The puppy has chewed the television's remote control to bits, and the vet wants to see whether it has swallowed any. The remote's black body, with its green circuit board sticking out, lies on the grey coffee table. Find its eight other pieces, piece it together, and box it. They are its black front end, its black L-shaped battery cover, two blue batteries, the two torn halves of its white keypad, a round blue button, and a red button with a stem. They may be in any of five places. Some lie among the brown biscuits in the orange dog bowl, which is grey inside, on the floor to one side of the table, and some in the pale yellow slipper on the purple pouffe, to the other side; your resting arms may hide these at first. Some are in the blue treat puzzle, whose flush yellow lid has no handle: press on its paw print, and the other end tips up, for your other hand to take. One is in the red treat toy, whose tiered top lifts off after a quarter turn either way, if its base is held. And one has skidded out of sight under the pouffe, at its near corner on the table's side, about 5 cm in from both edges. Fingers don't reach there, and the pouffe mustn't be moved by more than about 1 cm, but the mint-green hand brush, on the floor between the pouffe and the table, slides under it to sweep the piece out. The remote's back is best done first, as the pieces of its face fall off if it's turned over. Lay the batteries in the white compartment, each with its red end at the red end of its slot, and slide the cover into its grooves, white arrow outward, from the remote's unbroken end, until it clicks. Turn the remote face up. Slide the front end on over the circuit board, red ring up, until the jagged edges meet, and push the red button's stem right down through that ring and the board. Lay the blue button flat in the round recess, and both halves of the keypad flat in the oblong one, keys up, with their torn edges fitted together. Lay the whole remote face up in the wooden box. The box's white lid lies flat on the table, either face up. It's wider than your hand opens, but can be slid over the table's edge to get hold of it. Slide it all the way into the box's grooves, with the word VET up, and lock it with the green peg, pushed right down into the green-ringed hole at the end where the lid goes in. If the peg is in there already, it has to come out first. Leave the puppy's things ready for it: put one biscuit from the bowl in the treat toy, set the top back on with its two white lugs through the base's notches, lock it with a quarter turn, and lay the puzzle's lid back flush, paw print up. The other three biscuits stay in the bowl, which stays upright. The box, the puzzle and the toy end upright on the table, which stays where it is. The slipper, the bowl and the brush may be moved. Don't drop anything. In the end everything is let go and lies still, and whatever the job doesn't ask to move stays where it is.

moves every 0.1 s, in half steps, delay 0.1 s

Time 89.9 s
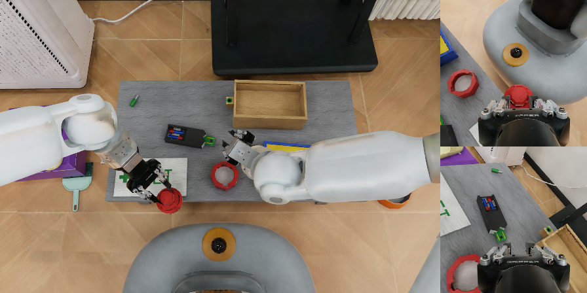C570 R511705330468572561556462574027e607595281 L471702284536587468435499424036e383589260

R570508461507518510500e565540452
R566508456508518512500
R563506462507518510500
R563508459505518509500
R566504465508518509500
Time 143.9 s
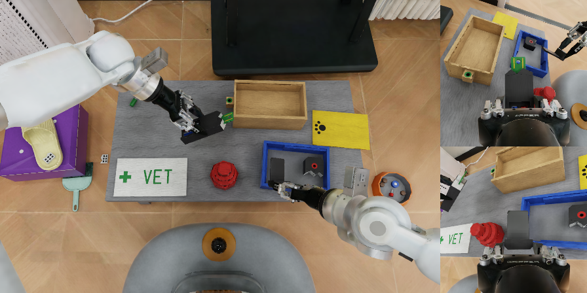C570 R543702295455578544588547505054e645610212 L497693332566572481510467406054e404593281

R474472464512494533490 L533436488479478475490e461526476
R474474467512494533490 L534436490479480475490e462528475
R475476477512494533490 L537434490479480473490
R476478481511494531490 L534434490481480474490
R476476487512496530490 L531436489481480474490
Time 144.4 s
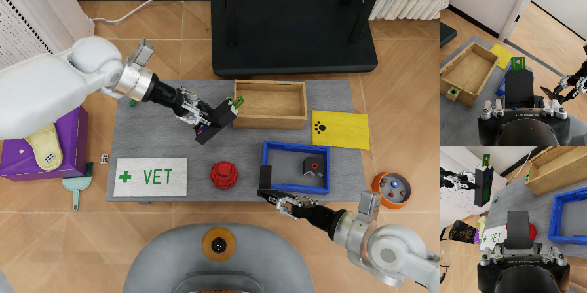C570 R534692288431553549568571519054e645602205 L505676330584552484517447417054e395598275

R473476489513496531490 L533434488481480474490
R470476492512494533490 L533436485479480475490
R472476496512494530490 L533436485479480475490
R472474505512494530490 L533436485481480474490
R470474506512494530490 L533436485481480474490
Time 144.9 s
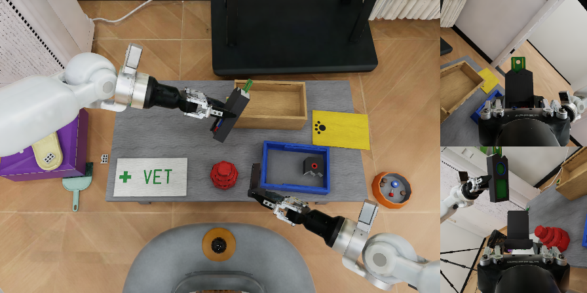C570 R526683286416524550543585532054e645608210 L513660328595529495518429432054e388602269

R471474513512494530490 L534434484481480474490
R468474516512494530490 L534434484481480474490
R468472522513494531490 L520462486488490484490
R467470523513494531490 L507488490
R483486517508498517490
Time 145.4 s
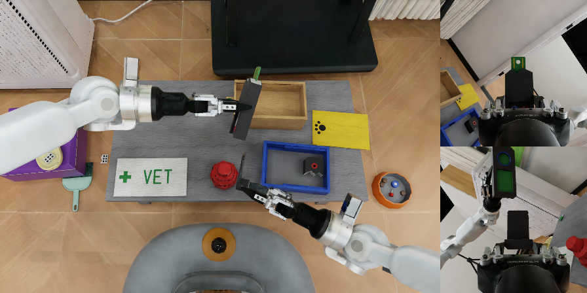C570 R517674290411492545515589544054e643622219 L520647325599512506513417446054e383605264

R484486515508498514490e487546512 L500496503
R481478515509496521490e484554515 L500496503
R478480515509496521490
R491494511504498510490
R493494510504500507490
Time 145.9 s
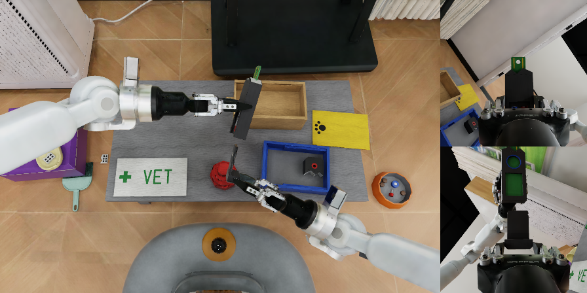C570 R512669293413474541499586551054e639635225 L520647325599511506513417446054e383605264

R491490508504498510490
R490488510504498510490
R493492510505500509490
R494490508505500509490
R493492507503498509490
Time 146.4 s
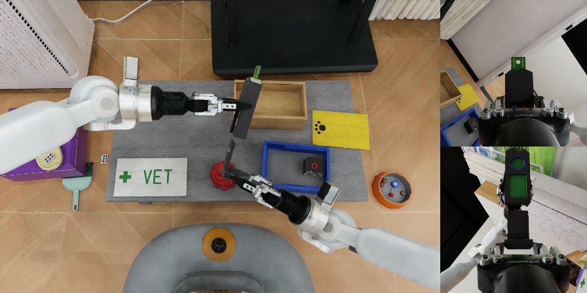C570 R509666294414466539491583554054e637640228 L520647326599511506513417446054e383605264

R494492508503498509490
R496496507
R498500504
hold
hold
